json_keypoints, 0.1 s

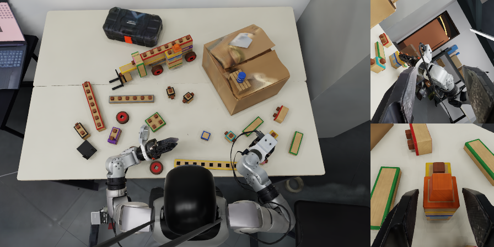R 264 -308 57, 60 -62 -51, -72 -70 1, 45. L 239 44 169, 24 -94 25, -55 9 83, 46. Camera 14 3 1034, 32 0 -95, -2 -100 -1
{"right": {"points": [192.3, -233.1, 118.0, 287.5, -284.8, 57.0, 240.7, -330.4, 57.6]}, "left": {"points": [210.4, 156.5, 138.5, 221.3, 47.0, 196.6, 257.4, 41.3, 141.4]}}

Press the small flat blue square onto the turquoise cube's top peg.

{"right": {"points": [192.7, -232.5, 128.2, 288.9, -283.7, 67.9, 241.2, -330.3, 68.2]}, "left": {"points": [210.4, 156.6, 138.5, 220.9, 47.0, 197.0, 257.7, 41.3, 140.8]}}
